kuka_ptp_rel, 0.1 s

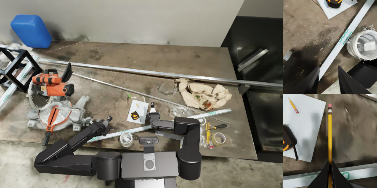R joints -49 20 83 -104 -45 -80 72, 422 -60 103, 41 1 -91, 3 -100 0, 5. L joints 25 -75 -51 124 65 1 -52, 306 275 167, 31 -31 -90, -70 -71 0, 33. Camera -134 36 1385, 52 -1 -86, -3 -100 -1

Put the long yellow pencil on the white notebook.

R: PTP_REL {A1 0.41, A2 -3.24, A3 -1.60, A4 5.23, A5 -1.11, A6 2.11, A7 -1.86}
R: GRIP(0.0)
L: PTP_REL {A1 0.07, A2 -0.10, A3 -0.01, A4 -0.03, A5 0.06, A6 -0.06, A7 0.02}
L: GRIP(33.8)
